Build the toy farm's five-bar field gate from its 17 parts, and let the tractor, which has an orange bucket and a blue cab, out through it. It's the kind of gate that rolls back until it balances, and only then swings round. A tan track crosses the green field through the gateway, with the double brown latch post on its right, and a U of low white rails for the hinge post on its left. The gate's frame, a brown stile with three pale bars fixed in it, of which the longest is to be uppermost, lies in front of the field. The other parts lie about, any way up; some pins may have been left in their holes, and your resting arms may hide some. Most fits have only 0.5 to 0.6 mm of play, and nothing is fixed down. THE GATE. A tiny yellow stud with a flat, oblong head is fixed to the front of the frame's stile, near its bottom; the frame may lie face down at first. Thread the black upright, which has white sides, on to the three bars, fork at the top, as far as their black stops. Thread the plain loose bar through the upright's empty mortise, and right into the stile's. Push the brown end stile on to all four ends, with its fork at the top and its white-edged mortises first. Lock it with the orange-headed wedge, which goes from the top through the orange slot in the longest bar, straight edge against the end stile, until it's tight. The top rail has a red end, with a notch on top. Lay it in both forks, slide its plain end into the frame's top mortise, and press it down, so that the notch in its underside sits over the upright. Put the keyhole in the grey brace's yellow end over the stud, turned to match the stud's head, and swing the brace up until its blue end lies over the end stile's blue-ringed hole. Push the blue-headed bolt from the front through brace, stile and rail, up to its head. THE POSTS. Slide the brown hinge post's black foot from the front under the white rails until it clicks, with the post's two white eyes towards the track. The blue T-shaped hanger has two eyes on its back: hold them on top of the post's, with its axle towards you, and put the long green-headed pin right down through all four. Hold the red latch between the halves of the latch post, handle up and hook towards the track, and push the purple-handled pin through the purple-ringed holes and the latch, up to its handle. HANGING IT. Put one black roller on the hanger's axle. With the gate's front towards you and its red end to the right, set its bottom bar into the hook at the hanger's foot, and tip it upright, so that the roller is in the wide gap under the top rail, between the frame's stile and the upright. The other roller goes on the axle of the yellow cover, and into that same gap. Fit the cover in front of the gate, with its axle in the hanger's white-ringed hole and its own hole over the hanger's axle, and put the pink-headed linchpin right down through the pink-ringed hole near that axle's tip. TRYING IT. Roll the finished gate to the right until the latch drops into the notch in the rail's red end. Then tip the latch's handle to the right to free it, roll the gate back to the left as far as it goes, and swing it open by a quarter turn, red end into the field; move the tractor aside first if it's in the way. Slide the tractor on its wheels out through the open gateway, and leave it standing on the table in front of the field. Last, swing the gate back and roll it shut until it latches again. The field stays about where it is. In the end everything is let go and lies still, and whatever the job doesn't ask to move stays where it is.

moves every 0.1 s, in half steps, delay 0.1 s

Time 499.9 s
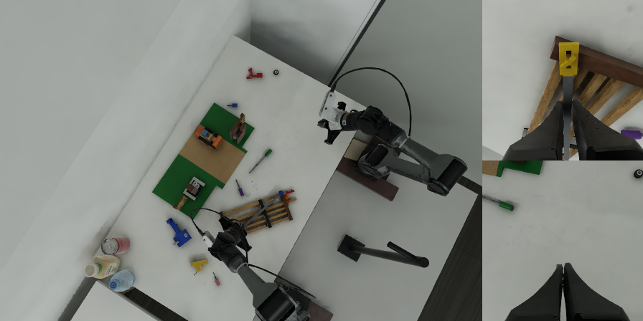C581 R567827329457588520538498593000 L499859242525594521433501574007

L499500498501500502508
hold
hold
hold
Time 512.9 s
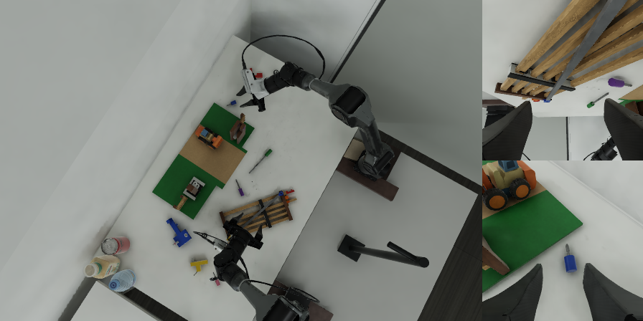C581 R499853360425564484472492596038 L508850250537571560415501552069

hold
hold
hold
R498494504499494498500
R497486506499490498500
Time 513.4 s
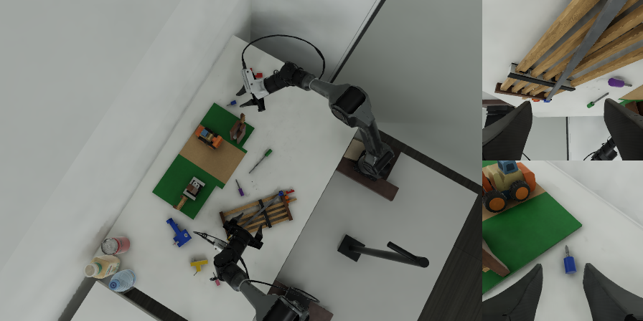C581 R498852360425564483472492596038 L508850250537571560415501552069

R504482514496482493500
R513488522494480485500
R517506525495482480500
R516522523496486477500
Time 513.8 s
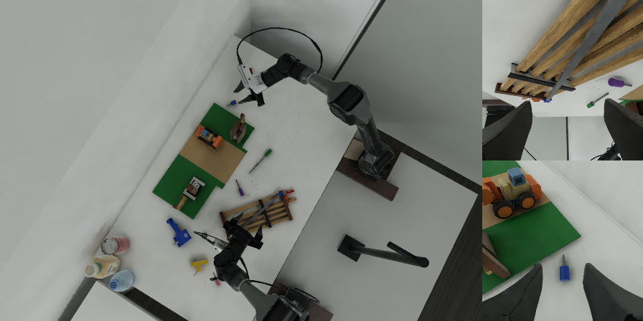C581 R497847362428565475462494592038 L508850250537571560415501552069

R505530513497492483500
R497528506498498489500
R492524502
R488520500
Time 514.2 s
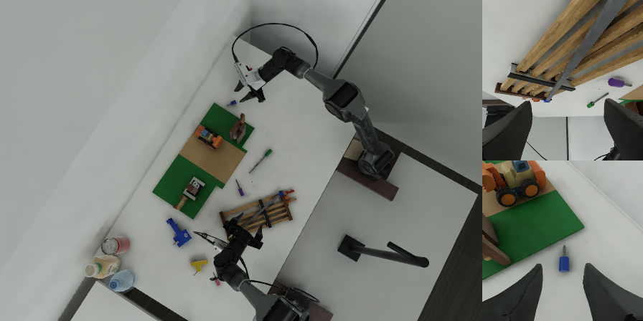C581 R498850363435569470457499590038 L508850250537571560415501552069

R486518499
R483518498
R488514503
R492512507
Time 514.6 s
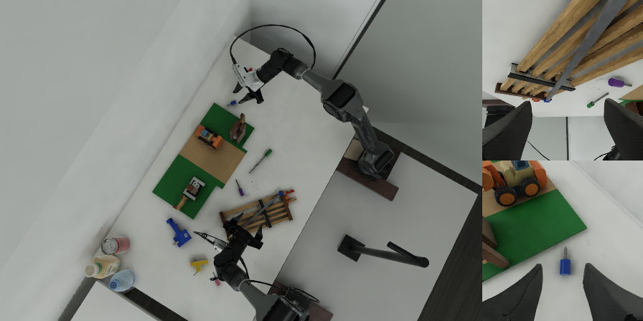C581 R496852362435570468456500590038 L508850250537571560415501552069

R494510510503506501500
R495508512503506501500
R495508512503506501500
R495508512503506501500
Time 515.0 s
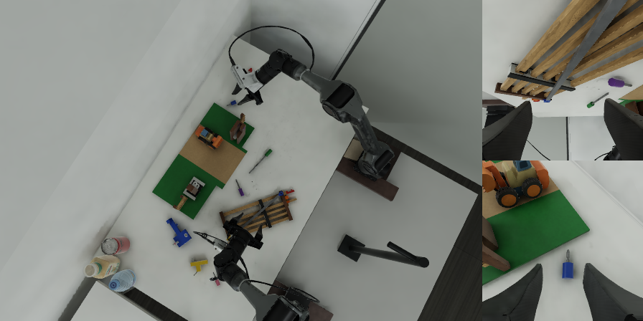C581 R496852361436570468455500589038 L508850250537571560415501552069

R496508509
R499506505
hold
hold
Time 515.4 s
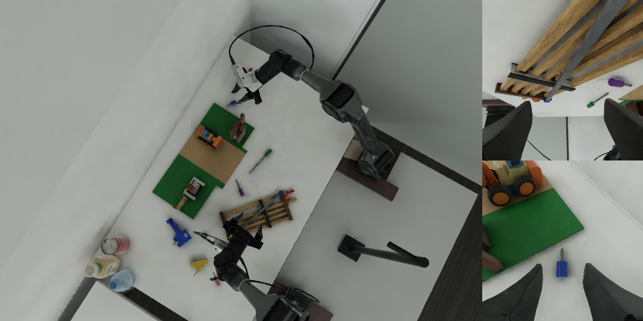C581 R495853363435570471457498590038 L508850250537571560415501552069

hold
hold
R496512498
R490524494502498499500
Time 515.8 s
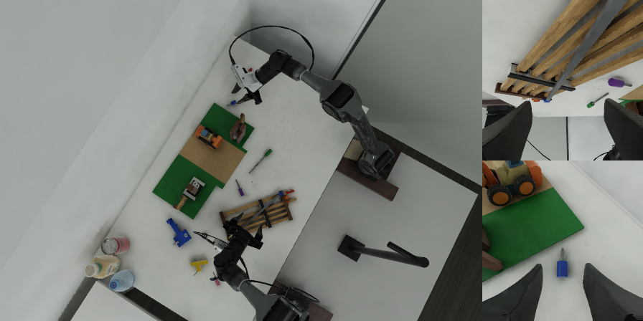C581 R495853363435570471458499591038 L508850250537571560415501552069

R491522496
R490522494
R487516494
R487514494
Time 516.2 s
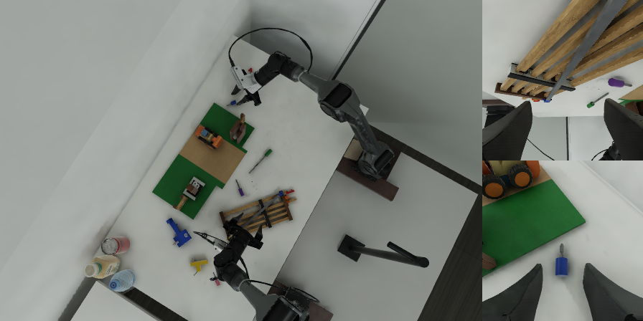C581 R495857362435570471458499591038 L508850250537571560415501552069

R488510495
R488508495
R488506495
R486508496
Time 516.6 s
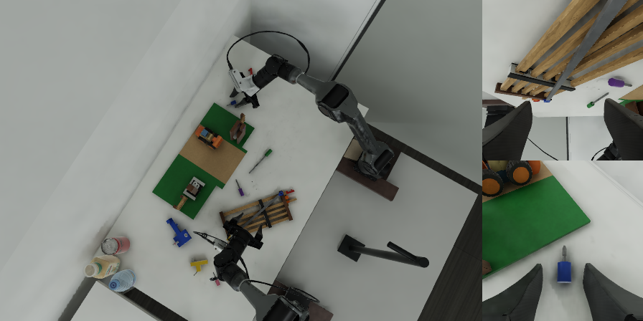C581 R493860361436571470457499590038 L508850250537571560415501552069

R487506498
R488500500
R491494501
R493490500
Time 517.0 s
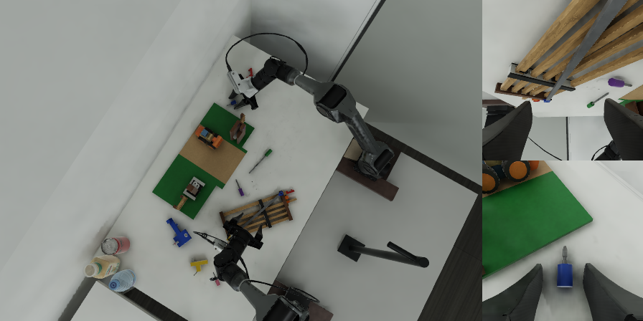C581 R492863361436571470458500591038 L508850250537571560415501552069

R496490500
R495492499503498501463
R496492500503498501463
R497494499501500502478
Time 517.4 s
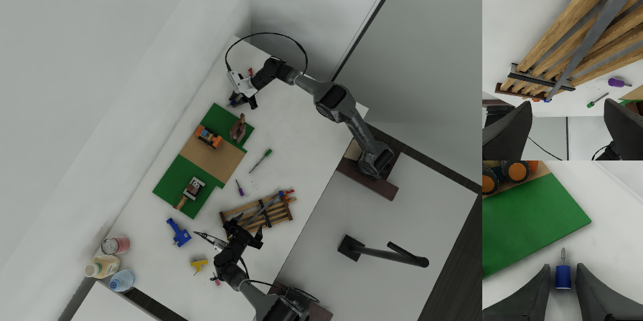C581 R492862361435570471457499590018 L508850250537571560415501552069

R500498500500500500488
R502498499500500500488
R502498499500500500488
hold
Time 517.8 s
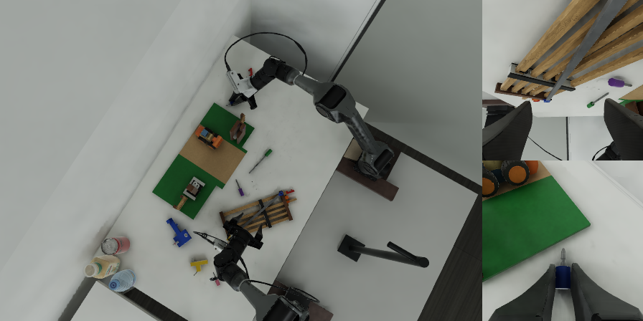C581 R491862361435570471457498590013 L508850250537571560415501552069

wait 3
R509478499
R515458498498500497490
R544442484492502495490
R572440469489504493490
R585452459483510491490
